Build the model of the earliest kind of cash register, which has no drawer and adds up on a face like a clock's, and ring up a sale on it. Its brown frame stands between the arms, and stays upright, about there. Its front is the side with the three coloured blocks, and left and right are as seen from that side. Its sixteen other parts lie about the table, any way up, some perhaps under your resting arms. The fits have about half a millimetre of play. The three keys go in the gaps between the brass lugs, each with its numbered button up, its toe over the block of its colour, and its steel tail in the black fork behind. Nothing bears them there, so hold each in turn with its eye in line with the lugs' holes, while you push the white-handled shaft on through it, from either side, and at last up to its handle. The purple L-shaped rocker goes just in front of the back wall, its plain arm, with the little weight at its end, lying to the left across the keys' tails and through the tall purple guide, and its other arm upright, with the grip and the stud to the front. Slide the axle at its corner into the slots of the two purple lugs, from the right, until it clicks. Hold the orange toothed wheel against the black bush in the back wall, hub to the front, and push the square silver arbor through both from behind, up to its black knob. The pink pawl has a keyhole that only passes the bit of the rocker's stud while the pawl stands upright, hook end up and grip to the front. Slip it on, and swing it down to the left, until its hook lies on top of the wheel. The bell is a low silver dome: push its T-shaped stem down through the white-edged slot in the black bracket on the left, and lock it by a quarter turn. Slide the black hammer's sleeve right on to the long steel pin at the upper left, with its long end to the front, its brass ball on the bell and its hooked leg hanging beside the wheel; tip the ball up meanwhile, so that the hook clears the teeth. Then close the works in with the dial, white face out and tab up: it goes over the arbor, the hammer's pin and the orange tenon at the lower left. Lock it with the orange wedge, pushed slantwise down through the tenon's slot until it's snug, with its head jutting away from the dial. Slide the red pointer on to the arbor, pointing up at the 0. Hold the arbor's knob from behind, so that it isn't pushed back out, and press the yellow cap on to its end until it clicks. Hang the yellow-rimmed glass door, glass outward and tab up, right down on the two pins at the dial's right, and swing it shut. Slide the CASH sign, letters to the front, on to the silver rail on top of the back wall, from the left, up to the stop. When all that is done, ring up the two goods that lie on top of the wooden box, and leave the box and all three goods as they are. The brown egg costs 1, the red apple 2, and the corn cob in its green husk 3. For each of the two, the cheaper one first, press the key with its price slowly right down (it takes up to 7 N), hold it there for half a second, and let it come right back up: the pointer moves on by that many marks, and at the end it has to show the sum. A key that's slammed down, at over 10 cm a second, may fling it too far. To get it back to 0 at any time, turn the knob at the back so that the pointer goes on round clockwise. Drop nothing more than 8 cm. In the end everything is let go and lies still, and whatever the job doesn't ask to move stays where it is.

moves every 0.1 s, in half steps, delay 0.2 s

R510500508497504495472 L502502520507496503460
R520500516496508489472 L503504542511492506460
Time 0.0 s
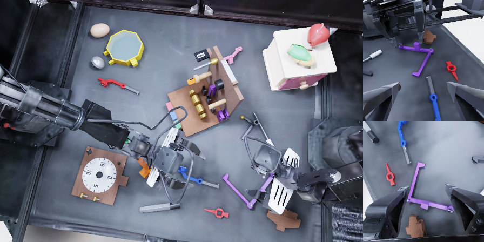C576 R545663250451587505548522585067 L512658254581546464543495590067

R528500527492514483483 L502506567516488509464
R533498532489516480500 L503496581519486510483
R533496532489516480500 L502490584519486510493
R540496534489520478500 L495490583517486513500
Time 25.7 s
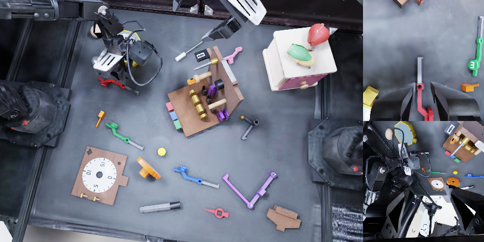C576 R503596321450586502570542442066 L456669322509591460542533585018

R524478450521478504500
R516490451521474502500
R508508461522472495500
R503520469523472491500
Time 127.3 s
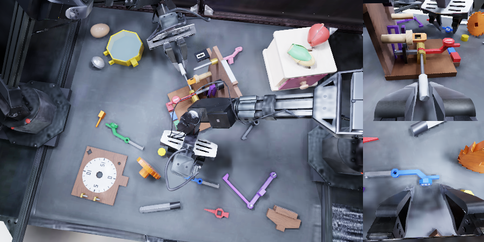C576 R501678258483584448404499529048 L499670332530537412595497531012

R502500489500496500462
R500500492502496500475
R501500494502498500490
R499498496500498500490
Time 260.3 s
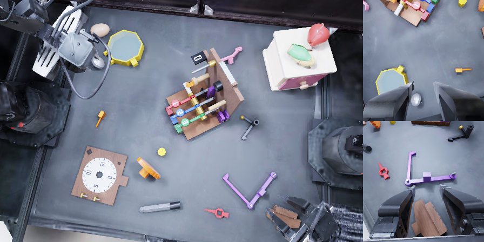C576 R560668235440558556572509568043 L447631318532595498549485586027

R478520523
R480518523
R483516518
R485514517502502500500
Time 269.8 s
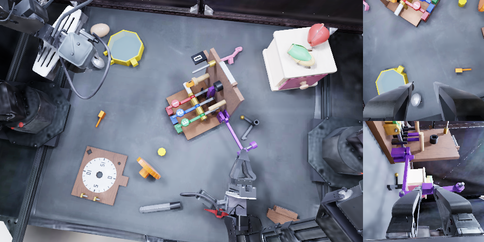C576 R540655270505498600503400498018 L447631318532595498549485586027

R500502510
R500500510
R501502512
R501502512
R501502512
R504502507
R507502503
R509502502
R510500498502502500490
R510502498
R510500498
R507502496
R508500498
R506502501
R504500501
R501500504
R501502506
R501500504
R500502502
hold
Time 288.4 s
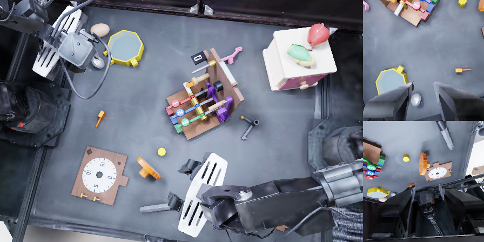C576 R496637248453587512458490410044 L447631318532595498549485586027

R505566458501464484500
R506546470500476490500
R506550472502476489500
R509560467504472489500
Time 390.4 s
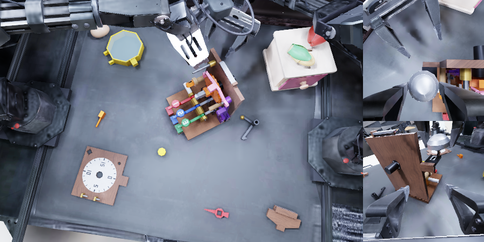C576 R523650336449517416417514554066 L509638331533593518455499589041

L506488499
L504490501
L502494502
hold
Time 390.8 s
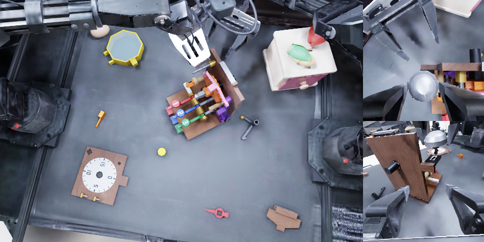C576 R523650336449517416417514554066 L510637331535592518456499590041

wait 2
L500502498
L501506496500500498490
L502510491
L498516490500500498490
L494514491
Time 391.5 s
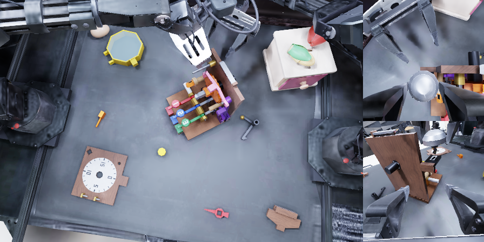C576 R523650336449517416417514554066 L511636331537591519456499590041

L492508493
L493504497
L493502497
L493504497
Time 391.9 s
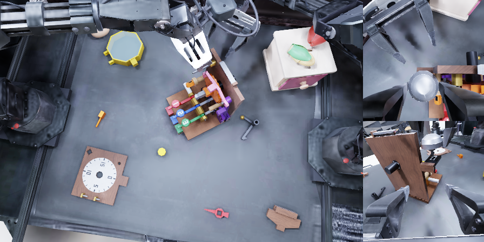C576 R523650336449517416417514554066 L512638330538591519456500590041

L494502499
hold
hold
hold
hold
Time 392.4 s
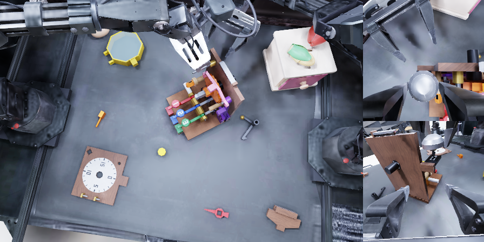C576 R523650336449517416417514554066 L511638330537591519456500590041

L500502500
L500506500
L500508500
L500510500
L500508500
L500508500
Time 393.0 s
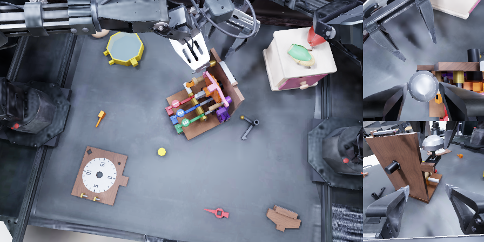C576 R523650336449517416417514554066 L511639329537591519456500590041

L500512500
L500512500
L500514500
L500516500
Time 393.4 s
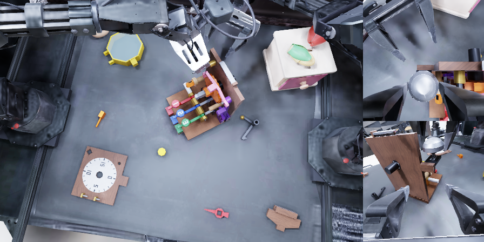C576 R523650336449517416417514554066 L511640329538591519456500590041

L500516500
L498518500
L500514502
L500512500
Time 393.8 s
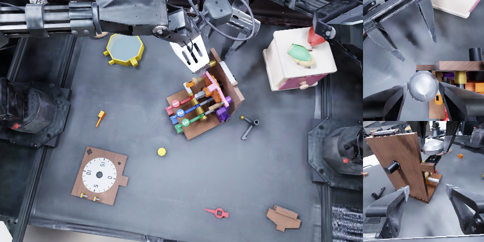C576 R523650336449517416417514554066 L511641329538591519456500590041

L500512500
L500510500
L500512500
L500510500
L500510500
L500510500
L500510500
L500506500
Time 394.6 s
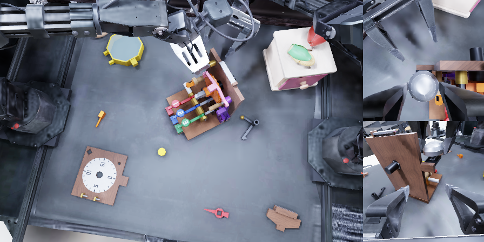C576 R523650336449517416417514554066 L511641329538591519456500590041

L500504500
hold
hold
hold
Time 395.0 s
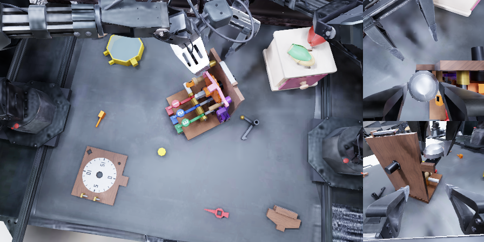C576 R523650336449517416417514554066 L511642329537591519456500590041

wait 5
L500500498500516500490
L500500498500532500490
L500498498498542500490
L500500498498542498490
L499500496498542498490
L500498498498542498490
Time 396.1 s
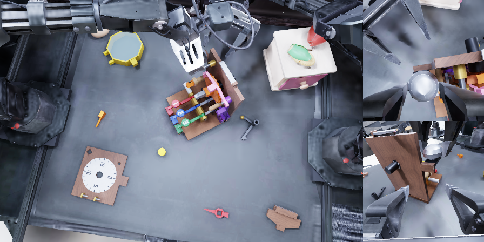C576 R523650336449517416417514554066 L511642329539591511475499597041

L500500498498542498490
L500502498498542498490
L500498500498542498490
L500500498496542501490
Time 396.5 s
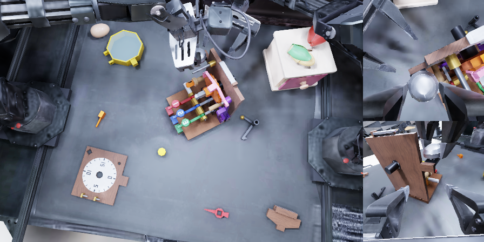C576 R523650336449517416417514554066 L511642329541591500503498600041

L500500498496542501490
L502500500498542500490
L500496500498542498490
L500498498498542498490
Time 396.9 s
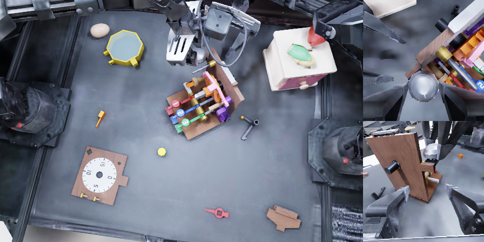C576 R523650336449517416417514554066 L511642329539591488531499595041

L500498498496542501490
L502498500496542501490
L500500500498544500490
L500498500498544500490
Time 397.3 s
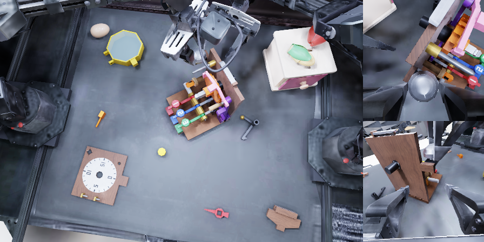C576 R523650336449517416417514554066 L511642328535591478556499583041

L498498500498544500490
L498500500498544500490
L500498500498542500490
L500498498496544501490
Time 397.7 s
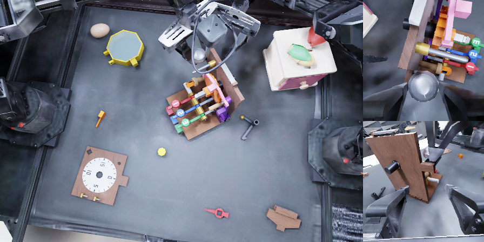C576 R523650336449517416417514554066 L510642328527591469577498563041

L500498498496528501490
L500500500496512501490
hold
hold
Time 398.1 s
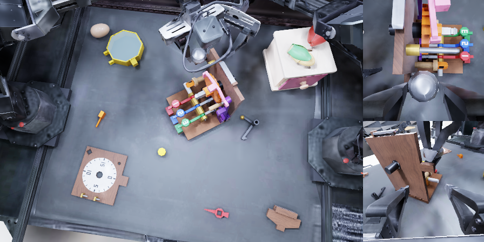C576 R523650336449517416417514554066 L510642328519591464589499545041

L500498500500500498518
L500498500500500498518
L500498498500500498512
hold
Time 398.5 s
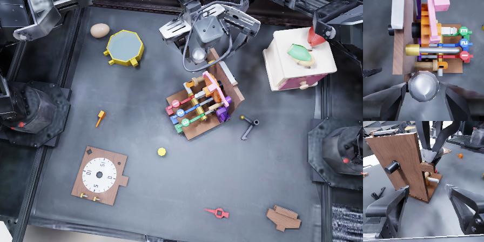C576 R523650336449517416417514554066 L510643328519591464590499544050

L498496498
L500494500
L498496500
L498496500
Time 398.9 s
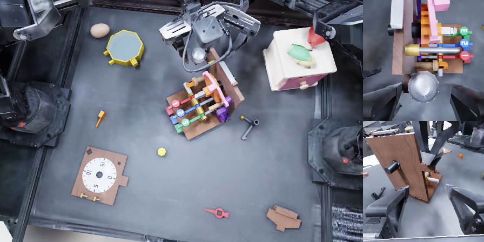C576 R523650336449517416417514554066 L510643328519591463590500544057

L500496500
L498496500
L498496500
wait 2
L500496500
hold
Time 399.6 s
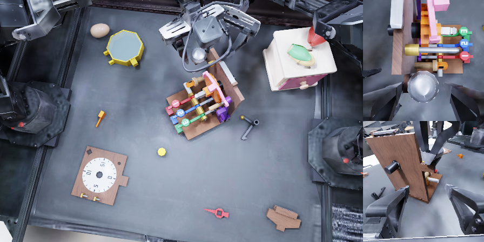C576 R523650336449517416417514554066 L510643328519591463590499545057

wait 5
R511490494502512491475 L499486504
R522482487504524483475 L497478507
R529472483507532478486 L493456514504496499500
R536472486507534476500 L494440518508494498500
R536476486507536474500 L495432513519488494500
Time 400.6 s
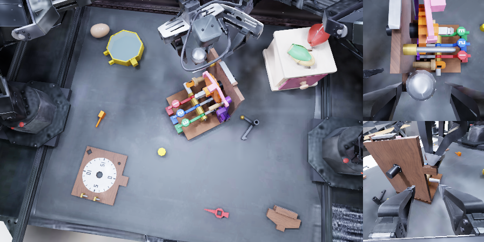C576 R524647334443522421422517560043 L509641328518591463590500544057

R535478484507536474500 L495432505529484492500
R535478482509534474500 L497434495537482492500
R533478481509532474500 L496444482538484496500
R533486472509530476500 L498458480538484496460
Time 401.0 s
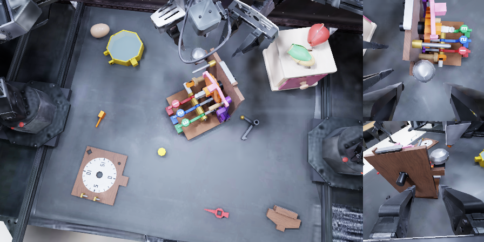C576 R529642331432535435440524576042 L507630332523594477585492551057

R531490465510528479500 L498468480538484496460
R533500456511524483500 L504480479537486490460
R533508446513520485500 L507490474535488484475
R535522437514516489500 L511502467532494479490
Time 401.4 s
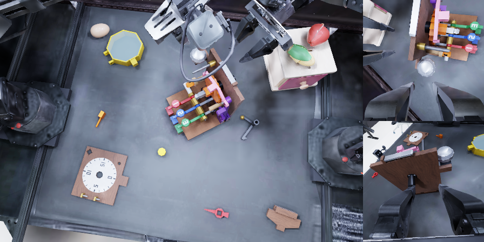C576 R534637326427548451457524587042 L507621329528596501579477557017

R534530429516510490500 L515512458530498477500
R523530444510506492500 L513516466521502483500
R523536444511502494500 L510524463519506482500
R527546437511500494500 L511534455516508480500
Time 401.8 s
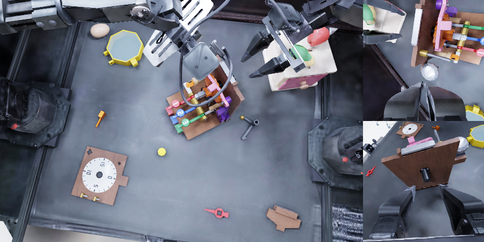C576 R540638316426557465468516593042 L508620323538590519573457554000

R529546434513498495500 L511534448516510478500
R526544429513498495500 L514540442518512480500
R524544423511498496500 L517542447518512478500
R524542423513496495500 L518546449518510480500
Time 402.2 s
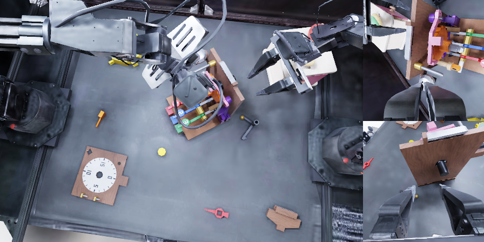C576 R545642306427562471468506595042 L509624315550583526568444547000

R527550427511498496500 L517546445520510477500
R530556430511500494500 L518548441522512477500
R523550446507502492500 L516540450519512482500
R530560467502504491500 L512532463516512488500
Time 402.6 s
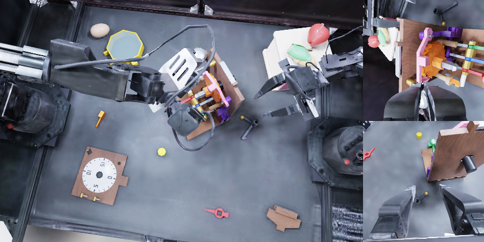C576 R550647293427565478467495594042 L511630307562572532560430539000

R537570484496508493500 L509532476513508495500
R536564494494510491500 L508532482508506498500
R532558505490512492500 L507532484504504501500
R527552511488510492500 L506528490
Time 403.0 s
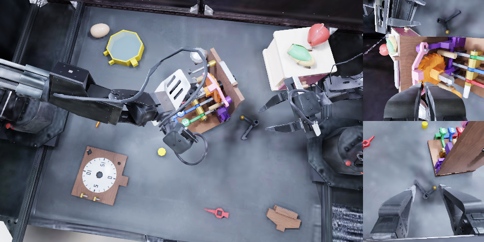C576 R554655288428567483469490594042 L512632302570563534555422531000

R525550513488510492500 L505526493
R523544509486510493500 L504526491503502505500
R519540504488508492500 L504528491503502505500
R516536501488506492500 L505526493503502505500
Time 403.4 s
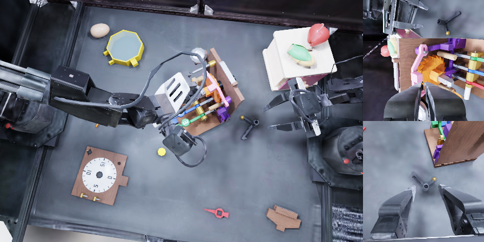C576 R558660290428568487474491596042 L513632301571562534554421530000

R514532499489504494500 L503518495
R514530497489504494500 L503510495
R516530497489504494500 L502504498
R514530497489504494500
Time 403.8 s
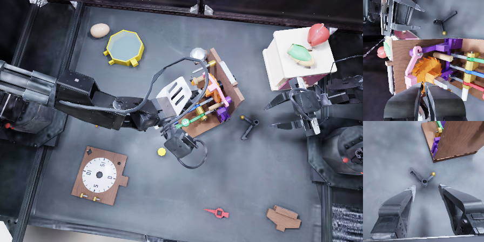C576 R560663292428568488477492597042 L513635300570563534556422528000

R513528495489502494500
R511526494489502494500
R509520492489500494500
R508518490489500496500
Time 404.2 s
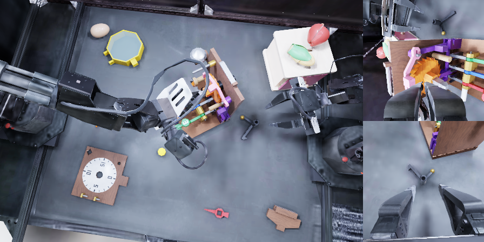C576 R561665293428569489478493597042 L513636300570563534556422528000

R506518490491500496500
R506518490491500496500
R506518490490500494500
R506514490493500495500
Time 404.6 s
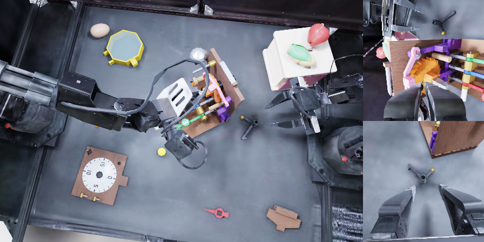C576 R561666293428569488478494597042 L513636300570563534556422528000

R503508495
R501504496
hold
hold
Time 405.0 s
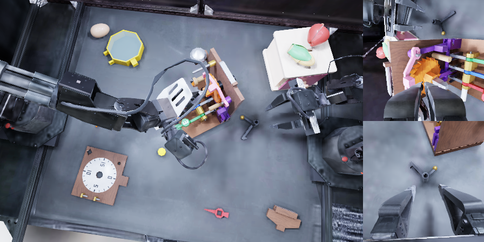C576 R562667292429569486478497598042 L513636300570563534556422528000

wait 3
L505496503
L510496506
L514494509
L517496513
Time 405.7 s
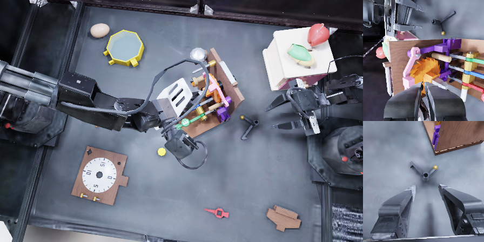C576 R562668292430570486479498598042 L513636300570563534557422528000

L518492519
L518492519
L516492517
L516492517
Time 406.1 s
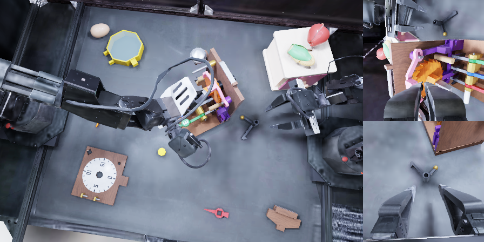C576 R562668292430570486478498598042 L515636301570563534557423528000

L513494514
L508494510
L506496507
L504494507
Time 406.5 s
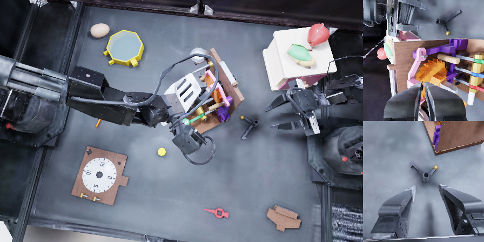C576 R562668292430570486478498598042 L517636302570563534557423528000

L497494503
L492494500
L487496499
L483496498
L480492492
L477492491
